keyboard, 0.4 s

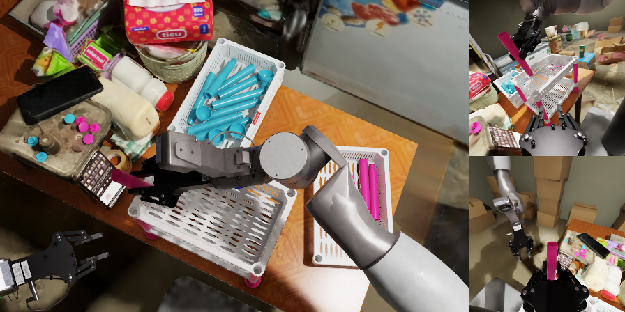R -157 695 202, -92 40 -2, -4 -3 100, 20. L -238 790 115, 90 25 37, 33 18 -93, 28. Camera 1018, 0 94 34, 100 0 0

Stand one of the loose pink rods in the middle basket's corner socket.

R> a18 f10 s11 k1 q1 j4 x20 L> x1
